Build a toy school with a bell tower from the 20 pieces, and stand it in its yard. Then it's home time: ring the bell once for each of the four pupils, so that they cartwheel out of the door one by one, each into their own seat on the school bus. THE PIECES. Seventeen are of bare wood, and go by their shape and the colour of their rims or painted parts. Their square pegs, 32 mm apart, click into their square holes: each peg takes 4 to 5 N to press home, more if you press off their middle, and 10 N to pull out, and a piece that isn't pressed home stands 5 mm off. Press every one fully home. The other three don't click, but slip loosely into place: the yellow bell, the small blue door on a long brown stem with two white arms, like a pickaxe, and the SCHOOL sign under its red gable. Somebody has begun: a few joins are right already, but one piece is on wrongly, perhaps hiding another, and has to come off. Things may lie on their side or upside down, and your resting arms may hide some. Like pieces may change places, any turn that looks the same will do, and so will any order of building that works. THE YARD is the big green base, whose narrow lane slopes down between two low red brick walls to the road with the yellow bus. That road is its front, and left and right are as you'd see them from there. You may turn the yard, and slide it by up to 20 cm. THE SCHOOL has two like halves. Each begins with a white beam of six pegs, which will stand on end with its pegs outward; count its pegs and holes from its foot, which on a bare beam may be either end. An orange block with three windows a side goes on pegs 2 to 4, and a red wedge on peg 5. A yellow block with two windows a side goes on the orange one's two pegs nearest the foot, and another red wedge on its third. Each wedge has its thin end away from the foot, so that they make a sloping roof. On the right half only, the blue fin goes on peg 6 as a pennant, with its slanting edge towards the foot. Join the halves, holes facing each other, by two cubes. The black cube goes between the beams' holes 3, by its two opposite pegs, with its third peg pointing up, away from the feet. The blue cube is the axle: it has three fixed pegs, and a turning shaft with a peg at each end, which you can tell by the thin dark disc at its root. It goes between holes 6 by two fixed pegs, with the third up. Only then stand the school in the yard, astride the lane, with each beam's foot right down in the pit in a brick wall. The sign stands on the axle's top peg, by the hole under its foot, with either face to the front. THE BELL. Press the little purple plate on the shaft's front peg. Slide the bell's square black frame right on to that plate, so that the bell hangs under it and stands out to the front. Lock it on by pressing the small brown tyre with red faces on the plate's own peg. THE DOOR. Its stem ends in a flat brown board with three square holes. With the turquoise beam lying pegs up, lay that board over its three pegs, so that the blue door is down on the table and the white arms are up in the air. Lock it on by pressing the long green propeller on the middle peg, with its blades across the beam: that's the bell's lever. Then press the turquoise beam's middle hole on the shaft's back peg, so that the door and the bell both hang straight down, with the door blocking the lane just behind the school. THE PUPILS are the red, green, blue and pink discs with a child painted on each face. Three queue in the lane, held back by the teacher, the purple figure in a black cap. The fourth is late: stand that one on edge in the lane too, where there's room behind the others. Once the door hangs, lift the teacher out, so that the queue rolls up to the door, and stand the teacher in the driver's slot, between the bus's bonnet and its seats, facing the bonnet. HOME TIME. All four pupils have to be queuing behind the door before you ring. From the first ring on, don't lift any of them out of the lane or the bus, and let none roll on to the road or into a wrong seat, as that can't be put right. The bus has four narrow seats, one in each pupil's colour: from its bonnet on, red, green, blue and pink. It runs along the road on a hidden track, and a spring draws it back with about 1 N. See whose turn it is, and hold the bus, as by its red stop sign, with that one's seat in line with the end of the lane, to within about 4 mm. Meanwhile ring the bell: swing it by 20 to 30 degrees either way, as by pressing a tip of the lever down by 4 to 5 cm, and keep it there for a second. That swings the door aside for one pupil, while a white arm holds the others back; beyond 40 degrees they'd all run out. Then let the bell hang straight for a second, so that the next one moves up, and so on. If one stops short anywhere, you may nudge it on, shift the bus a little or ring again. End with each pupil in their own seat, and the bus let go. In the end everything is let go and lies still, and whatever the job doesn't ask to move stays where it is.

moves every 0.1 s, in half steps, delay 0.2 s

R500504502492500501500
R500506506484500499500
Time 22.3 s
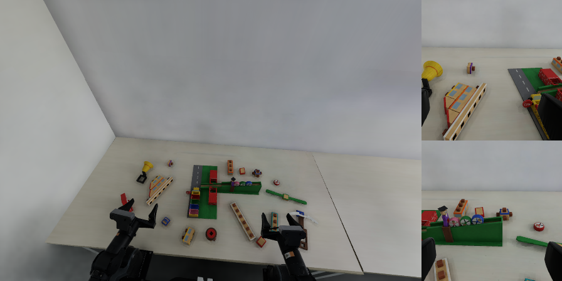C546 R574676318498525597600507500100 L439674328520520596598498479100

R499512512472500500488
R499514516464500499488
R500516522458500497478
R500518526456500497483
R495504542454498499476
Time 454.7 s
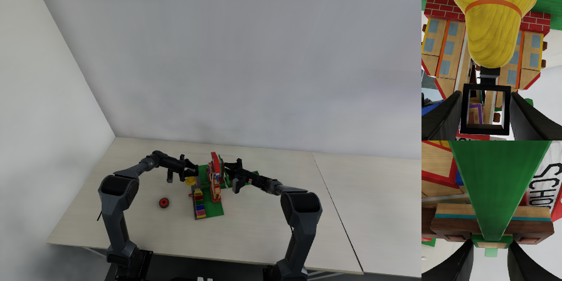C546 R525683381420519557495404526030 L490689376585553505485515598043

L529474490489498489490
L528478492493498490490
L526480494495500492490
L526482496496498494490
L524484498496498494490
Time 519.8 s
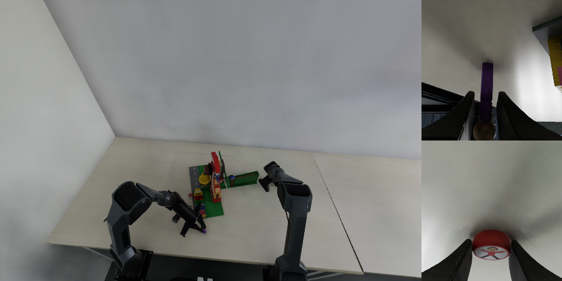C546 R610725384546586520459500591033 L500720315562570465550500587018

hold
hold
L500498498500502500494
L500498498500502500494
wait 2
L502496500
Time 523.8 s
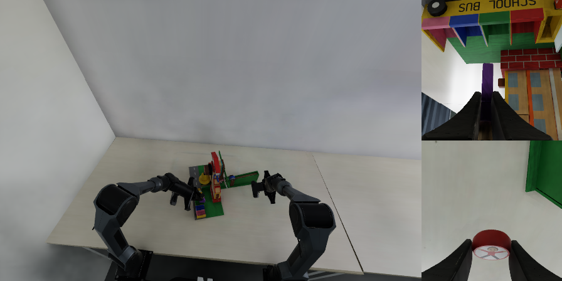C546 R585712364518591537495463593033 L496704349571571500499501600009

R465492482518520525490 L477510566502470498491
R461492485520520527490 L479524548502480500491
R459490487520524531490 L482540531502488502491
R453488489523528534490 L487534521502494502491
R454486495525530536490 L489522515502494502491
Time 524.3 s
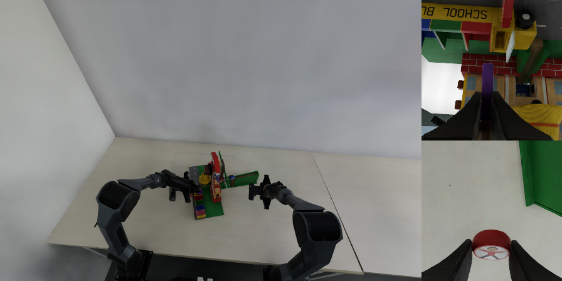C546 R578711359509589544514455588033 L493707358571570510484502599009

R456484503525530536490 L493512509
R461482509525532536490 L492508507
R463480517525532538490 L492510507
R466478523525532538490 L492510507
R468476532523532538490 L492508505
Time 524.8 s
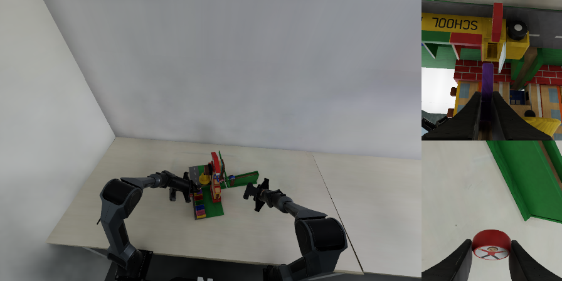C546 R569710359499584555542451576033 L492709360571569511483502599009

R468476536523530538490 L494506500
R471476544523530538490 L498504498
R471478548523528536490
R472478552523528536490
R474474560525530538490
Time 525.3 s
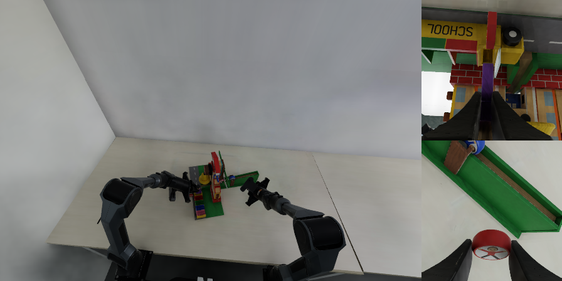C546 R563707365493575566568455558033 L491710360570570512482501598009

R476472562525530538490
R478472562525530538490
R480472558525530538490
R482474557525530538490
R484478553525528536490
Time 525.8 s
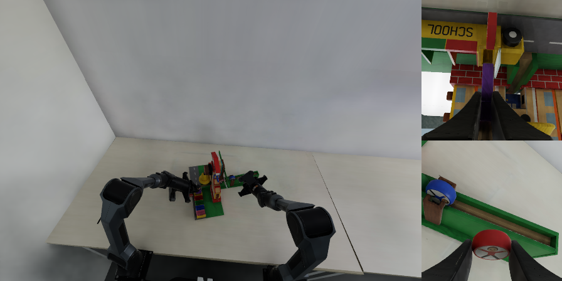C546 R558704376490564577587468538033 L491710360570570512482501598009

R487484547523524534490
R492486535518518525490
R494494523513512517490
R495500514511508509490
R495504510508506505490
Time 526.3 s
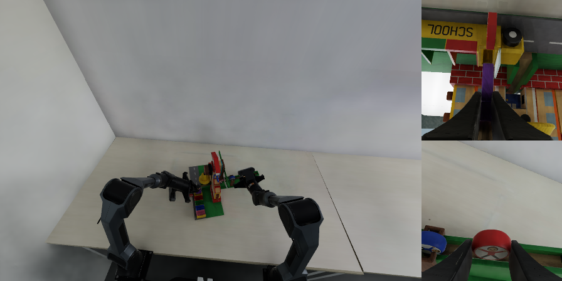C546 R555704383491554584596482522033 L491710360570570512482501598009

R497504508508504503490
R497504508508504503490
R497504508508504503490
R498502506506504504490
R500496506506504504490
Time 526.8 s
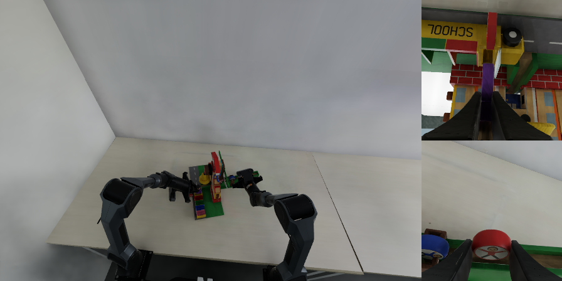C546 R554707384491553585596483520033 L491710360570570512482501598009

R502492506506502504490
R502490506506502504490
R502490506506502502490
R500490504506502502490
R500492504
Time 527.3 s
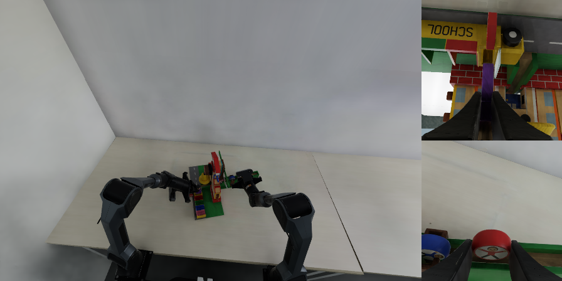C546 R553708384492552585597484519033 L491710360570570512482501598009

R502496502
hold
hold
hold
hold
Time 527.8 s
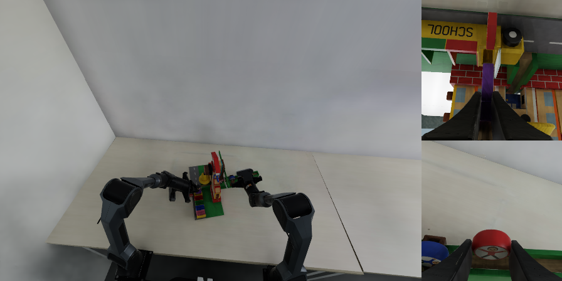C546 R554706385492550586597484518033 L491710360570570512482501598009

L498502500
L496506498
L496506498
L498506500
L498506502
L498506502
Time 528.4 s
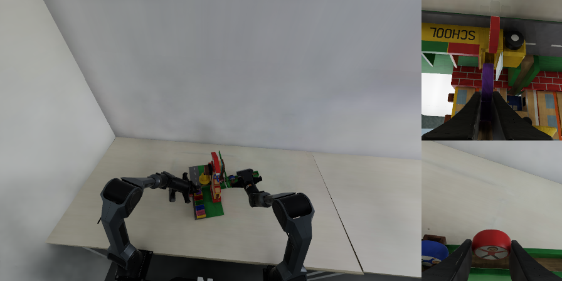C546 R554706385492550586597484518033 L491711360570570512482501598010

L498506502
L498506502
L498506502
L498508502
L498510502
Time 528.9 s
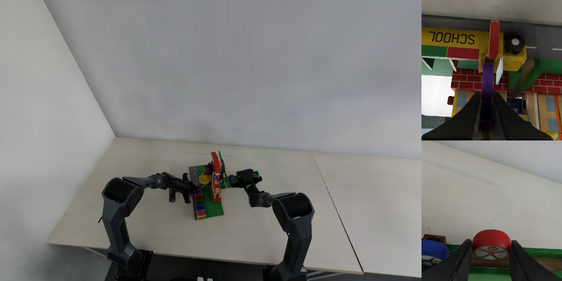C546 R554707385492550586597484518033 L491712360570570512482501598010

L498510502
L496510502
L498512502
L498510500
L498510500
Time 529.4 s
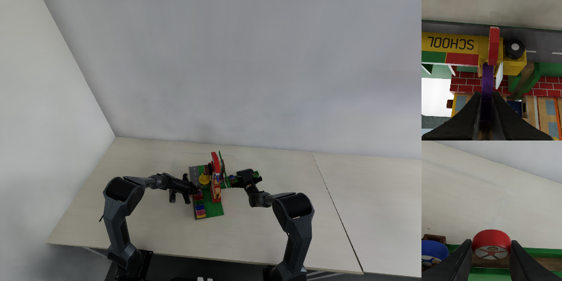C546 R554707385492550586597484518033 L491713360571570513482501598010

L498510498
L498510498
L498510498
L498510498
L498510498
L498510498
L498508498
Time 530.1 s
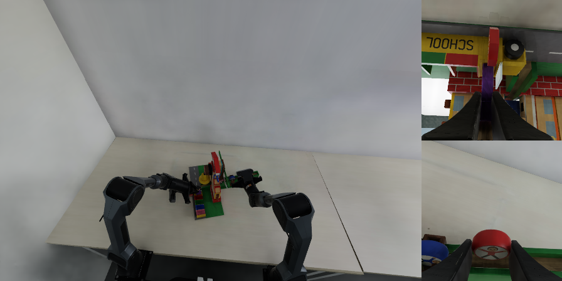C546 R554707385492550586597484518033 L491713361571569513481500598010

L498508496
L498508496
L498508496
L498508498
L498508496
L498508496
L498508496
L498508496500502502521
L498508496500502502521
L500504498500502502514
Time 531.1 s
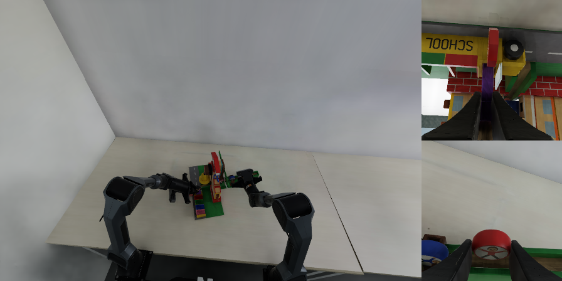C546 R554707385492550586597484518033 L491714361571570513481500598015

L504488502
L504484504
L504484504
L504486504
L504488504
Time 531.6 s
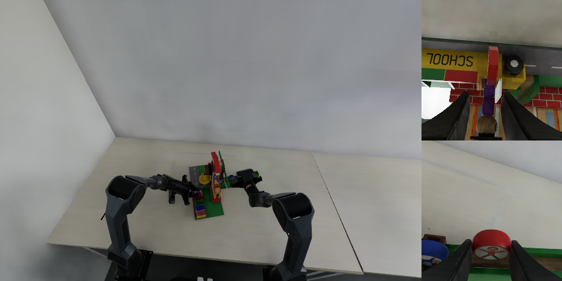C546 R554707385492550586597484518033 L490716360569571512482501598029

L504492502
L504494502
L502496502
hold
hold
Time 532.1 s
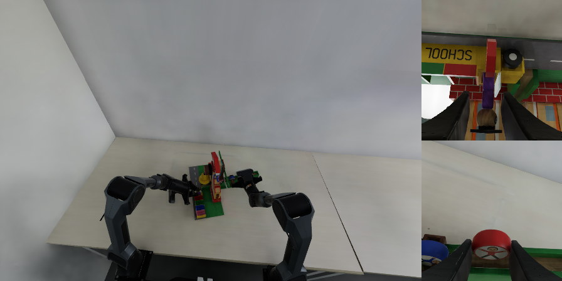C546 R554707384492550586597484518033 L490715360570571513482500598029

hold
R502502498
R502506498
R502506500
R500506500
R500504500
R500504500
R500504502
R500504502
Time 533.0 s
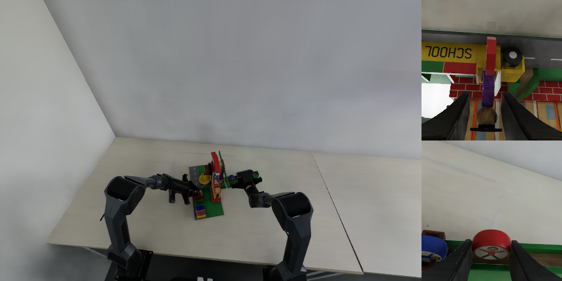C546 R554708384492550586597485518033 L490715360570570512482500598029

R500504502
R498504502
R498504502
R498506500
R498506500
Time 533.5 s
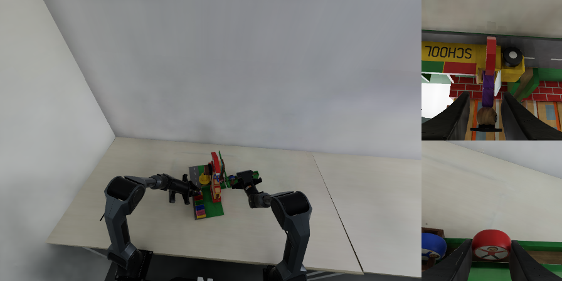C546 R554709384493550586597485517033 L490715360570570512482500598029

R498506500
R498504502
hold
hold
R496498500
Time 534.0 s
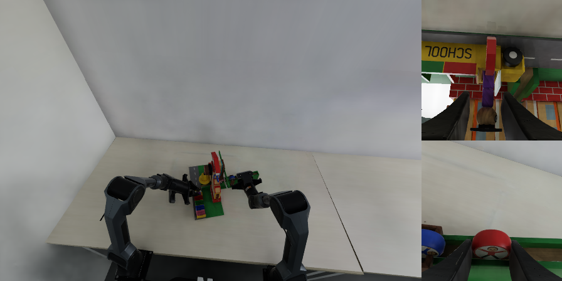C546 R554711384493550586597485517033 L490715360570570512482500598029

R496498500
R498498500500498500521
R498498500500498500521
R500500500500498500517
R500500500
hold
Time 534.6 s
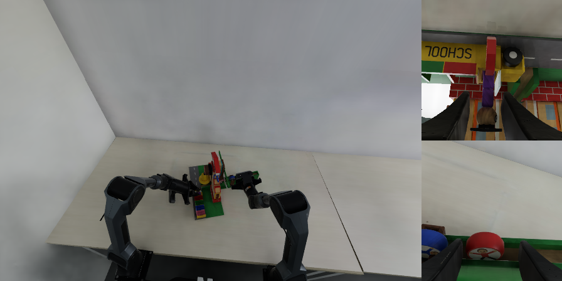C546 R554711384492550586597485519052 L490715360570570512482500598029

hold
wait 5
R505488480 L484484497
R505476458 L468466494
R498452448504498500495 L447462488498502502500
R488434449510494499495 L432468479496506504500
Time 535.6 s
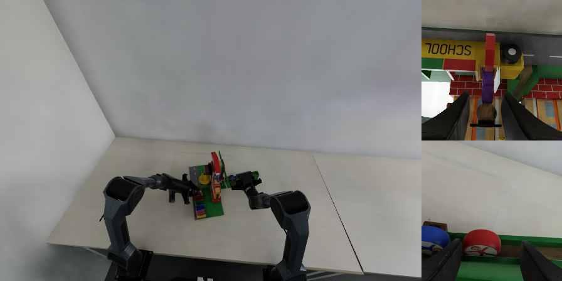C546 R554710381491551586597485519052 L489712361571570513482499598029

R483430455512490499500 L432476473496508504500
R477428460514486497481 L446504468496516502471
R473424464516484497482 L457528465496522502471
R469422464516482497491 L463544463498528502486
R474446472510486495500 L474540470496522502500
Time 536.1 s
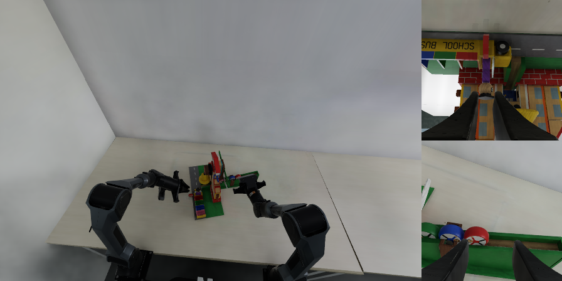C546 R552695372487543589596483522031 L478706358571570509489499599000

R476450470510484495481 L494540476496514500500
R473446462512482493481 L513540483496508500500
R469434456516480493491 L521546486
R476452468512484495500 L517536489
R472454466513482491487 L507528491
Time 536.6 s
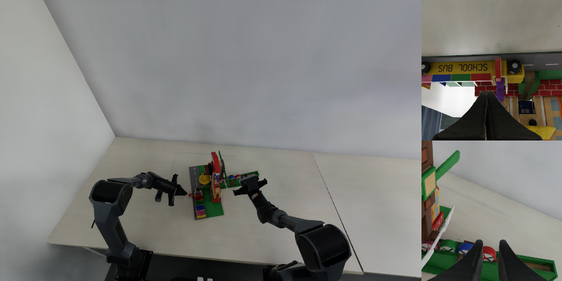C546 R548681366478533592593479530013 L477713354572569501500499600000

R465448460515478489487 L500520494
R461444457515476487500 L496518494
R445452466515470481500 L496516494
R436462474514468475500 L496516494
R449476486509476479500 L498514494
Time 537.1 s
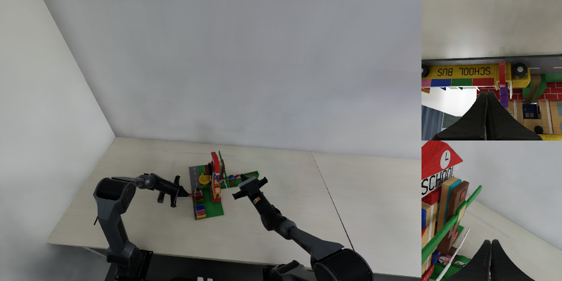C546 R542670359466524591587470540000 L478714354572569501500499600000

R450488498507478479500 L498508496
R450498504507478481500 L500504498
R450504506505478480500
R460508505503484484500
R474512504503490490500
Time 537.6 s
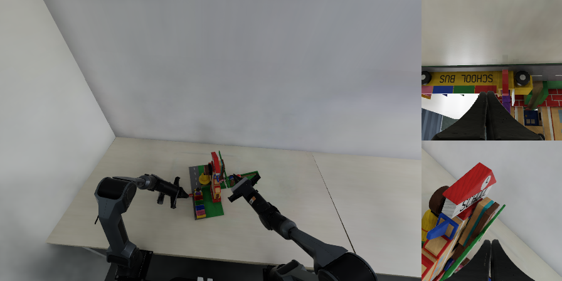C546 R532668358455525586574456551000 L478716353571570500499500600000

R484520503502494494500
R488520503
R490518501
R492518499
R492516499500498498500
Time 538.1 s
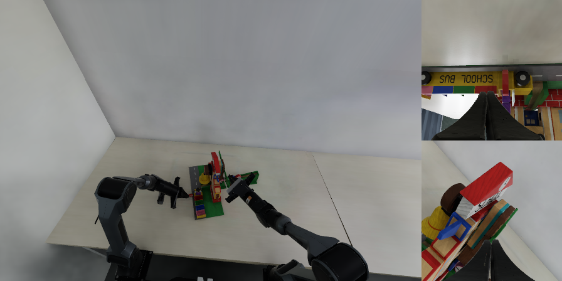C546 R529671359452526584569452554000 L478716353571570500499500600000

R492516501
R494512500
R496506500
R496502500
R496502500
